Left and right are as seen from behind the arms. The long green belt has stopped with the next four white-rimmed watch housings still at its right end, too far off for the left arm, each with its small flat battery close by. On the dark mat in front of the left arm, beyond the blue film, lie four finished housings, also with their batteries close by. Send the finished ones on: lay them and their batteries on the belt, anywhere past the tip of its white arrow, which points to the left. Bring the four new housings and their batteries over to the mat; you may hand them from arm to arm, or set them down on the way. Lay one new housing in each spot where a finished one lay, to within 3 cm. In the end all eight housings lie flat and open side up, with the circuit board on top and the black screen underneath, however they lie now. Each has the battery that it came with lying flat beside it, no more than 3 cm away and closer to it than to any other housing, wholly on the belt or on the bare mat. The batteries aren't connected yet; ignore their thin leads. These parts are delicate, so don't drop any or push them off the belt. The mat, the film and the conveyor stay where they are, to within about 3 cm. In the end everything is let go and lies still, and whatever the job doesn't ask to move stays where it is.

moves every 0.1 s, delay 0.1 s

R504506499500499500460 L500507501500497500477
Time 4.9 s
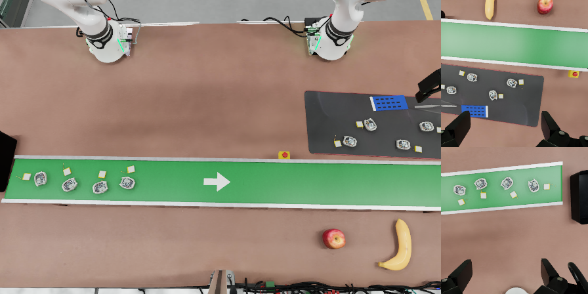C570 R348639336500600507400500509089e360594445 L624641328503600500400503494090e625594445

R508511497500498500460 L501514503500494500477
R515521494499496500461 L501526505500488500478
R521529491498495500477 L502534507499484501500
R526536490498494500492 L503541511499482501500
R528539491498494500500 L504544515498483501500
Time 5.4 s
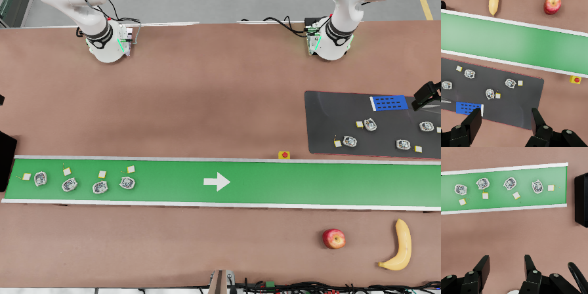C570 R352645334500600507400500506049e361594445 L624649327503600501401503483067e625593445

R525534494498495500500 L504537517498485501500
R525534494498496500500 L504537519498486501500
R525534494498497500500 L503537520498486501500
R526535493498497500500 L503539519498486501500
R528537492498497500500 L503542519498486501500
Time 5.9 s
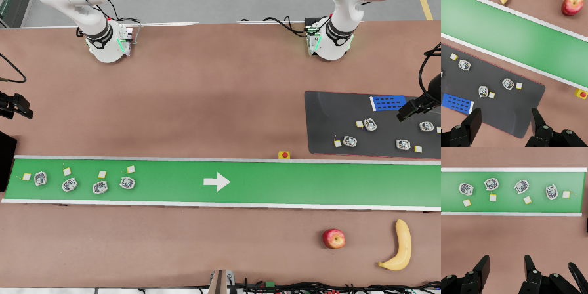C570 R361659331500600506400500500049e362594445 L625666329503600501406503466067e625593448

R529538491498497500500 L503543519498486502500
R529538490498498500500 L503542519498486502500
R529539490498498500500 L503542518498486502500
R529539489498498500500 L502541518497485502500
R528538489498498500500 L502540517497485502500
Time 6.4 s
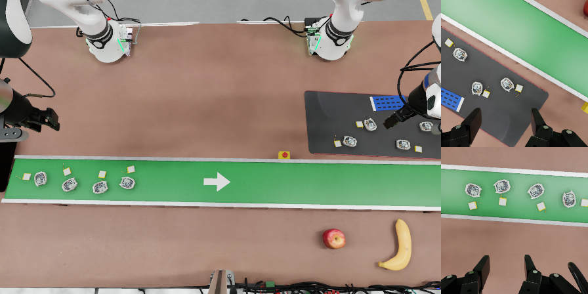C570 R372673328499600505400500494049e364595443 L627684333503600502413504451067e625592450

R528538489498498500500 L501540518498485502500
R529538489498498500500 L501540518498485502500
R528537489498498500500 L501540516498486502500
R528538489498498500500 L501541515498486502500
R528538489498498500500 L501542514498485502500
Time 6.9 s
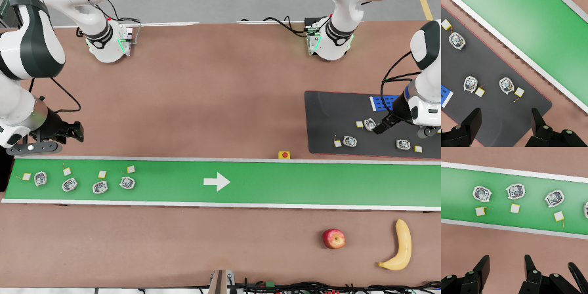C570 R382688324500600504401500489049e366597438 L628701338503600501422503437067e625592450

R528537489498498501500 L500543512498485503500
R528538489498497501500 L500545510498485503500
R528538488498497501500 L501547509499485502500
R527537488498497501500 L501547508499485502500
R526538487498498501500 L501548507499485502500
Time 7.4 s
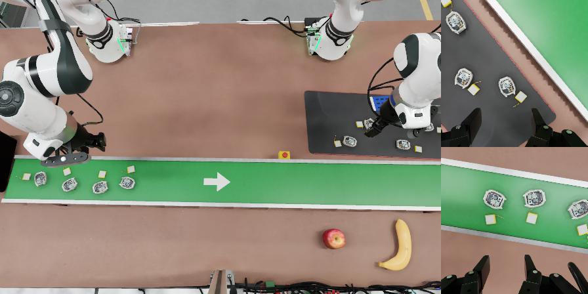C570 R393703321500600503401501484049e368600431 L629718342502600500434501425067e626593448

R526538487498498501500 L501548507499485502500
R526538486498498502500 L501547507500485502500
R524536487498497502500 L501545507500486502500
R522532487498497501500 L501540505499486502500
R519527486498498501500 L501534504499488502500
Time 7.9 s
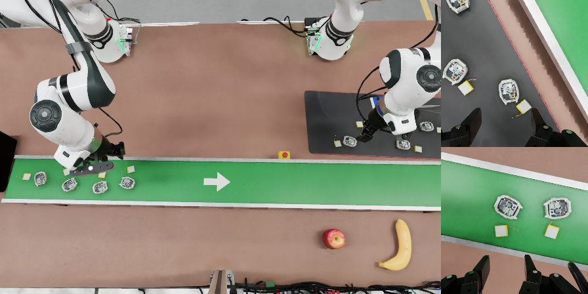C570 R402718318500600502402500480049e371605423 L629736345502600500448501415067e626595439

R515521487 L501527503499489502500
R510513488 L501518502499492502500
R507510490498500501500 L501514500499493501500
R504509491 L501512500499494501500
R503509492497499501500 L501511500499494501500
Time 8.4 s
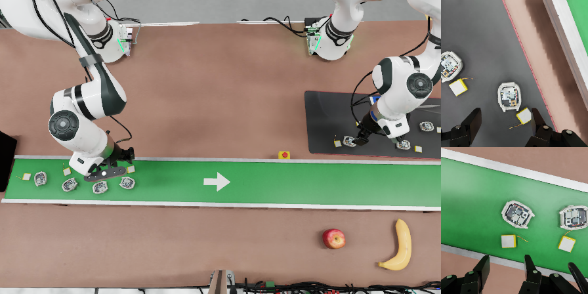C570 R406726316500600502403500477049e373608418 L630745347501600500456500410067e626597433

R502509493 L501511500499495501500
R502509494 L501511500499495501500
R502509496 L501511500500495501500
R502509497 L501511500500495501500
R502507497 L501508499499496501500
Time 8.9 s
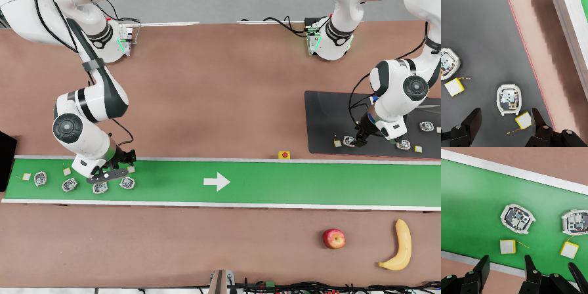C570 R406730315500600501403500477049e373609416 L630749347501600500460500408067e626598430

R502504497 L501505498499497501500
R502502498 L501502498499497501500
R502500498 L501501499499497501500
R501500498
R501500498
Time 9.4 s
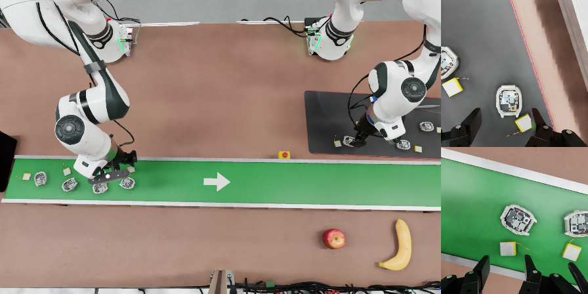C570 R407731315500600501403500477049e373610416 L630751347501600500461500408067e627599429

hold
hold
hold
hold
hold
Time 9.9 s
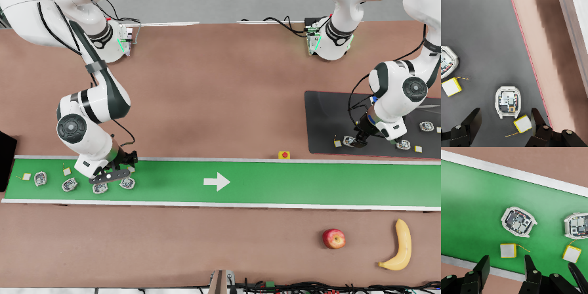C570 R407731314499600500403499476049e374610416 L630751347500600499463499407067e627599429

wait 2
R500506500 L500507500
R501513500500499500500 L500514500500499500500
R501518500 L500520500501498500500
R501520499 L500522500
R501518499501498500500 L500520499501497500500
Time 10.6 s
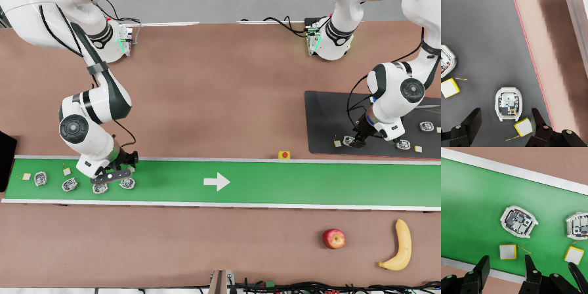C570 R407734315499600500403499476049e374611415 L630754347500600499464499407067e627600427

R501512498 L500513497
R501510498 L500510496
R501508497 L499508495
R501509497 L499508494
R501509497 L499508494
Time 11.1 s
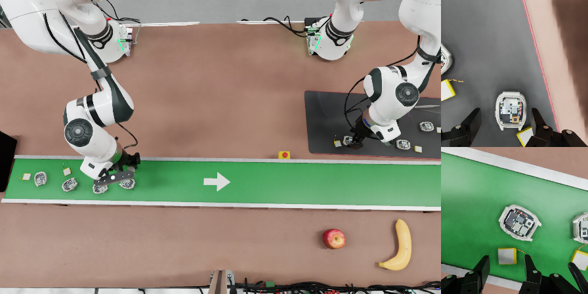C570 R407739315499600500403499476049e374612413 L630759348500600499466499406067e627602422

R501510497 L499508494
R501510497 L499508494
R501507497 L499506494
R501505497 L499504493
R501502497 L499502493
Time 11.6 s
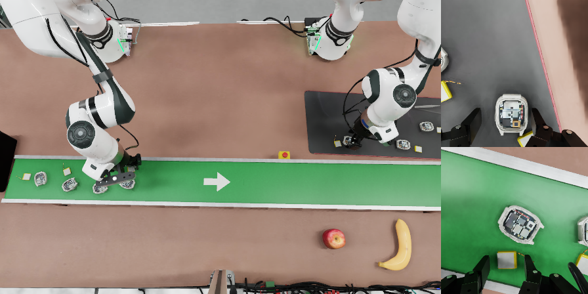C570 R407741315499600500403499476049e374613412 L630762348500600499466499406067e627604421

R500501497 L499500493
R500501497 L499500493
R500501497 L499500493
R500501497 L499500494
R500501497 L499501497
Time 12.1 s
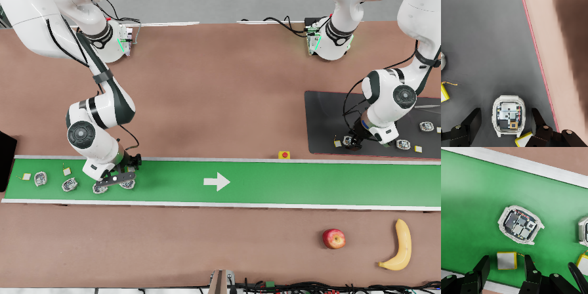C570 R407742315499600500403499476049e374614412 L630762347500600499466499406067e627604420

R500501497
R500501497
L499499502
L499498501
L499498501
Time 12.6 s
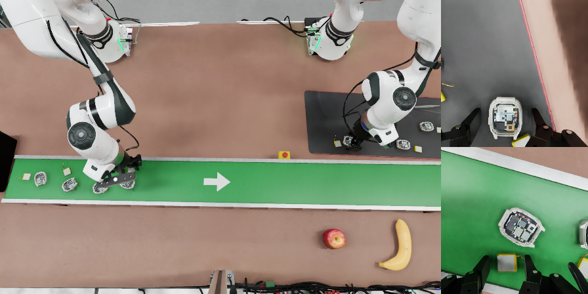C570 R407742314499600500403499475049e374614411 L630763346500600499466499406067e627605419

hold
hold
hold
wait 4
R500499502
R500499502500500500460 L500498501500500500460
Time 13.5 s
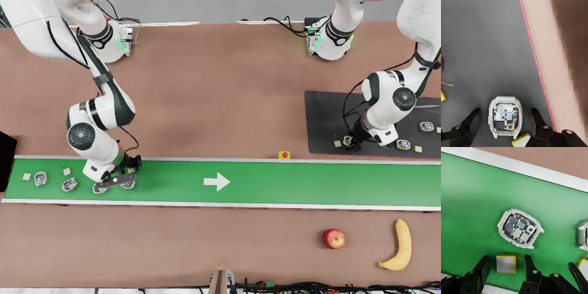C570 R407742314499600500403499475049e374614411 L630763346500600500466500406067e627605419

R500499502500500500460 L500498501500500500460
R500499502500500500460 L500498501500500500460
R500499502500500500468 L500498501499500500460
R500499502500500500474 L500499501500500500460
R500499502500500500474 L500499501500500500460
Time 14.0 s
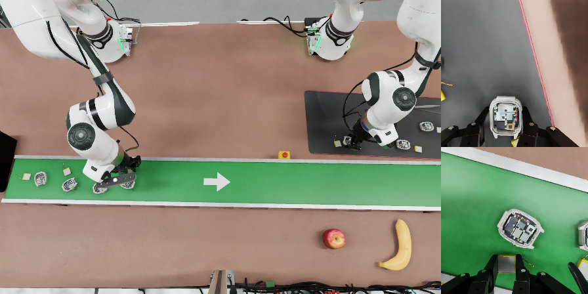C570 R407742314499600500403499475026e374614411 L630763346500600500466500406042e627604419

R500499502500500500474 L500499501500500500460
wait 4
R500492502 L500492501
R500485502 L500486501
R505475504 L500476500500503500490
R509467506501502500490 L500470500499506500490
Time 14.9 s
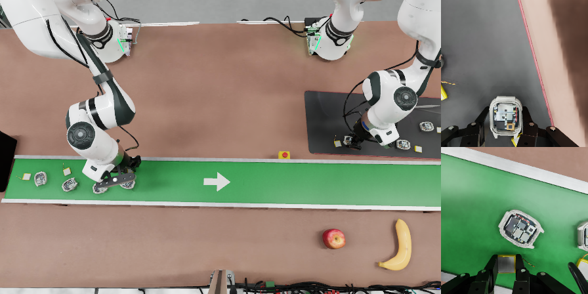C570 R407740314499600499403499474026e375613412 L630761346500600500466500406042e627603421

R523471512 L500468497499510500490
R535477516501504499490 L499470495499514500490
R538487516501505499490 L499477495500514500490
R543495518501505499490 L498481493500514500490
R544499519501505499490 L498483490500514500490
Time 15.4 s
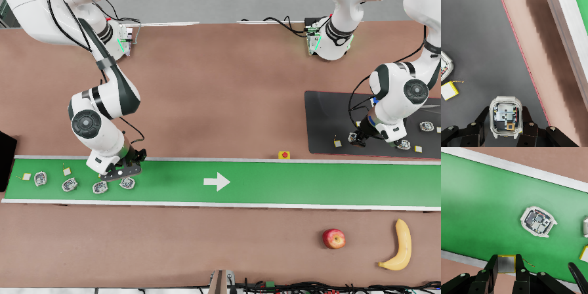C570 R416731317498600499403498475026e377610416 L630750345500600499457499410042e626599428

R543501519502505499490 L498484486500514500490
R544501519501505499490 L497483483500515500490
R544502518501505499490 L497483480500515500490
R543502516501505500490 L498484480500515500490
R544503516501505500490 L498485478500515500490
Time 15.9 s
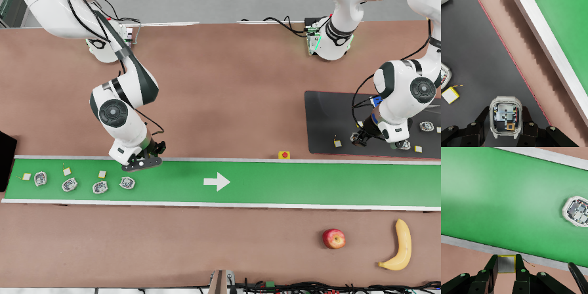C570 R432731324499600499402499479026e381610418 L628743342499600500444499417042e626598431

R546503514501505500490 L499486477500515499490
R545504512501504500490 L499487477500514499490
R546504510501504500490 L499489476500515499490
R547505509501504501490 L500491474500515499490
R545506508501504501490 L500494474500515499490
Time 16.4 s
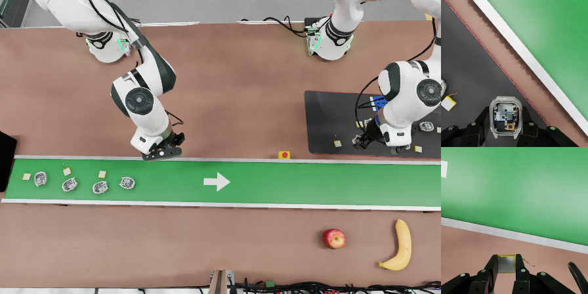C570 R448731332500600499402500482026e386611420 L627737336499600500432499427042e626598432

R547506508501504501490 L501496471500515499490
R548506508500505501490 L501500470500515499490
R546506507500505501490 L501503469500515499490
R547506507500504501490 L501506467501515499490
R548506508501504501490 L501508465501515499490
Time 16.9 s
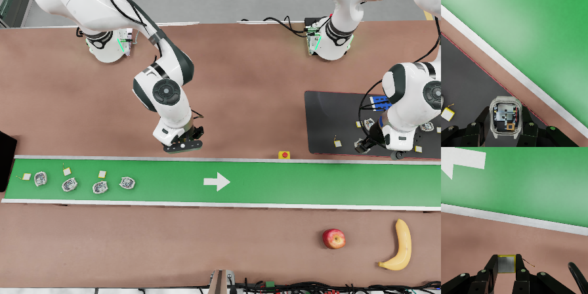C570 R464731338500600499401500485026e392613420 L625732330498600498422498438042e626598430

R547506507501504501490 L502509465501515498490
R548507507501505501490 L502510464501515498490
R549508507500505501490 L503511464501515498490
R547509507500505501490 L503511465501515498490
R548512507500504501490 L504511464501515498490
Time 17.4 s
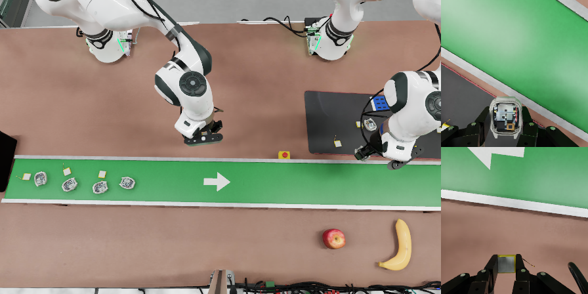C570 R481732344500600500401500488026e399618419 L623730322498600499413498451042e626601425

R548514507501504501490 L504511464501515498490
R546515506501505501490 L504511465501515498490
R546519506500505501490 L504512464501515499490
R546523506500505501490 L503512464500515499490
R544525505500505501490 L504513464500515499490
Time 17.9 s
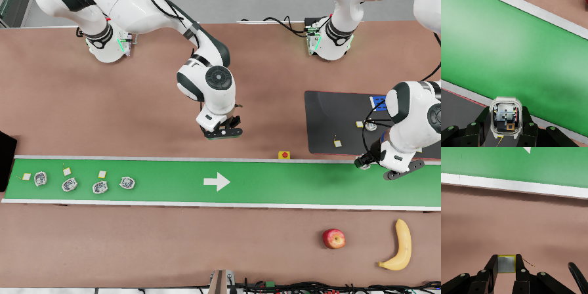C570 R497735350500600500400500491026e408625419 L621730313498600499406498465042e626604420

R543528505500505501490 L504514464500515498490
R542531503500505501490 L503514464501515498490
R539532502500505501490 L503515464501514498490
R536535501500505501490 L503517463501515499490
R532535499499506501490 L503519463500515499490
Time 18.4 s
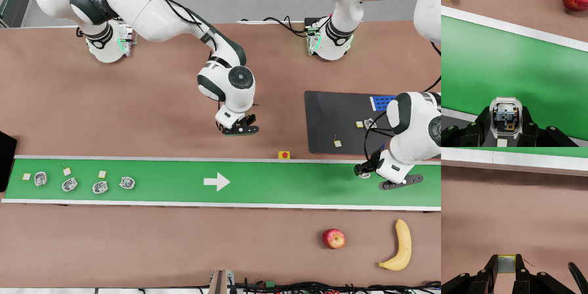C570 R511744356500600501400500493026e416636418 L620730305498600500402498480042e626608414

R527532497499506501490 L504520465500514499490
R519530494499505501490 L505525469500513499490
R513526492499505501490 L506528474501511499490
R508523490499504501490 L506530478501509499490
R505518490499504501490 L507527481500507499490
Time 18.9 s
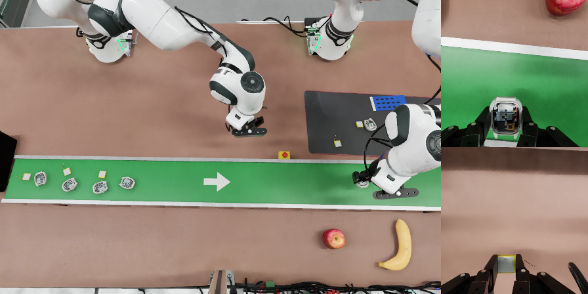C570 R519754358500600501400500496026e422647418 L618733298498600500400498493042e626613408

R503516491499504501490 L507525484500506499490
R502515492499504501490 L507523485500505499490
R501515492499504501490 L507522485499504499490
R502514492499503501490 L507522486499503499490
R502514492499503500490 L507522486499503499490
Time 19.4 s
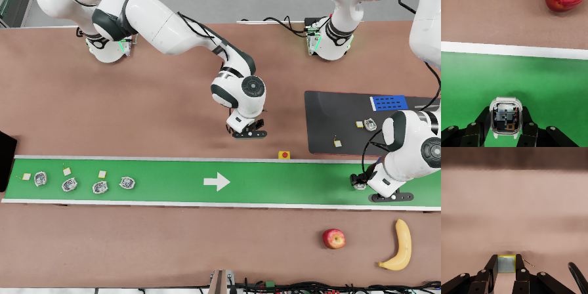C570 R519758358499600501400499497026e423650417 L618737298499600501400499496042e626616405

R502514492499503500490 L506523485498503499490
R502512492499503500490 L506521485498503499490
R503510491498503500490 L506518485498503500490
R503508491498503500490 L506516485498503500490
R504507491498503500490 L506515485498502500490
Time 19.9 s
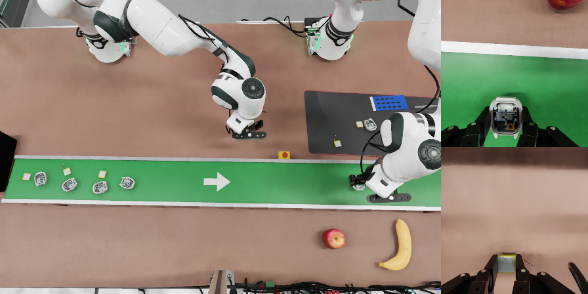C570 R519760358499600502400499497026e424652417 L618739298499600502400499497042e626617404

R504507491498503499490 L506515486
R503507491498503500490 L506515486
R503507492 L505514488
R503506494 L503511491
R502503497 L501507494
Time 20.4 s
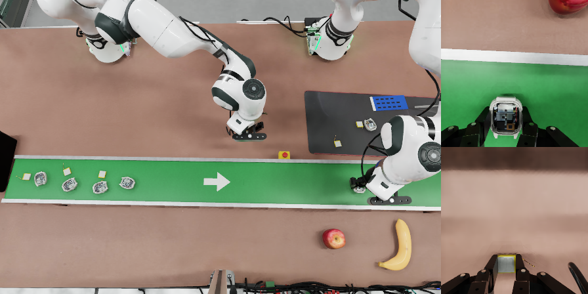C570 R519761356498600500400498499026e424654417 L620742295499600500400499498042e628619402

L500501498
hold
R500497502 L499499502
R499498502 L500498503
R498499503 L500499503
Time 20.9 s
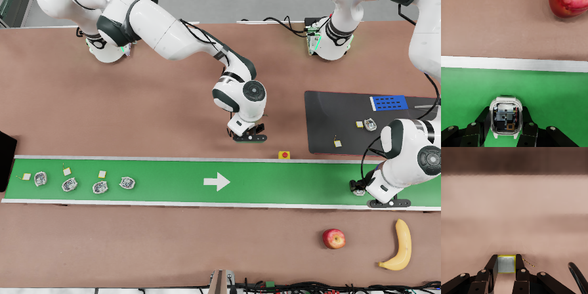C570 R520762355499600499400499499026e425656417 L620743293498600500400498499042e628621401

R498499503 L500499503
R498499502 L500499503
R498499502 L500499503
R498499502 L500499503
R498499502 L500499503
R498499502501500500514 L500499503501500499517
R498499502501500500514 L500499503501500499517
R498499502501500500514 L500499503501500499517
R498499502501500500508 L500499503501500499510
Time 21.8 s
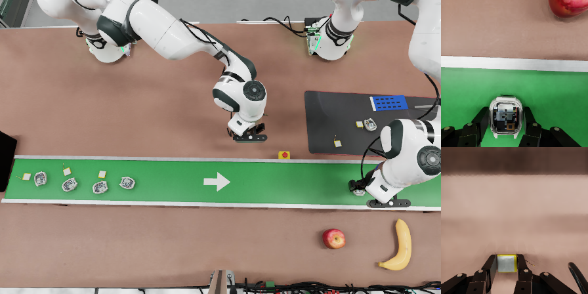C570 R520762356499600499400499499036e425656417 L620744293499600500400499499054e628621401

R498499502 L501498502
R498499501 L501498502
R498499500 L502498501
L502498500
L502498500
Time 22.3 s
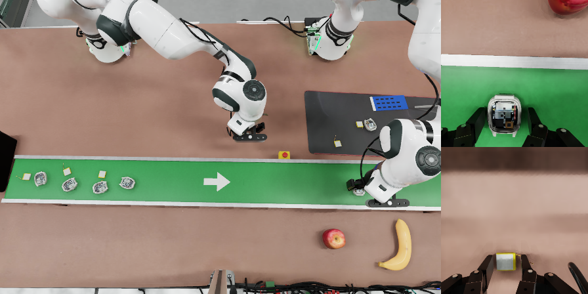C570 R520762356499600500400499499040e424655417 L620744294499600501400499499059e628621401

L501498500
hold
R501494501 L500492500
R501486501 L500486500
R501475500 L500477505
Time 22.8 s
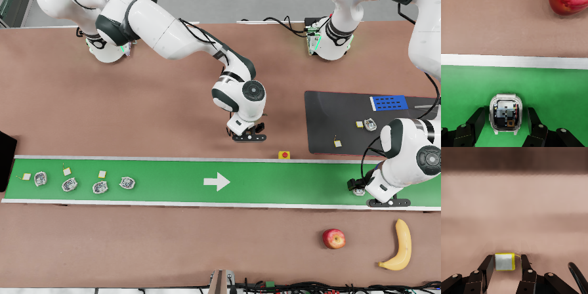C570 R520761356499600500400499500040e424654417 L620742294499600501400500499059e628620402

R500467500 L499470510499498501500
R499464501 L498474525499497501491
R499466501 L496482539500496501491
R499473502 L495491545500497501492
R499485502 L494497549500497502500
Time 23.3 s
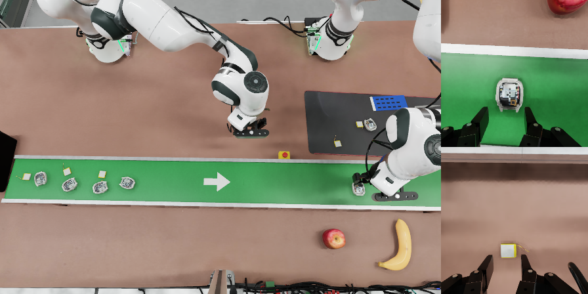C570 R520749355499600499400499499040e423649417 L620734299501600501400501497050e627614408

R499495502 L493501550499496502500
R500501502 L493503547498496503500
R500503501 L492505549498496503500
R501502501 L492506550498496503500
R502501500 L491506547498496504500
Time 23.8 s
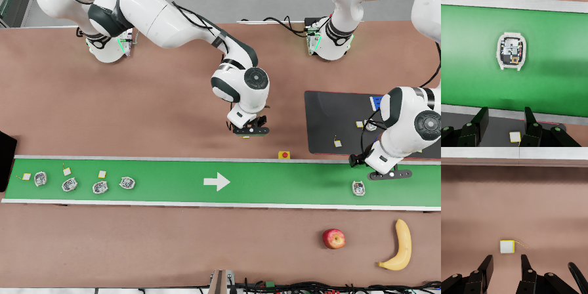C570 R519747356498600500400498499040e422646418 L620734316502600502400503495050e626605418

R502501500 L491511546498495504500
R502501501 L491515545497495504500
R502501500 L491516541497495503500
R502501500 L491520537498496503500
L491520532498496503500
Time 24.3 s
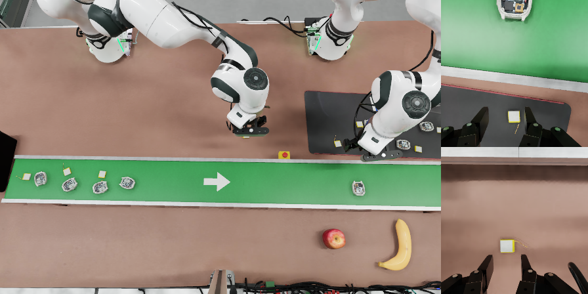C570 R520747356498600500400498500040e422646418 L620739332502600502400502491050e626600426

L491519526498496503500
L491516521498496503500
L492510514497497503500
L493508510497497503500
L493507507497498503500
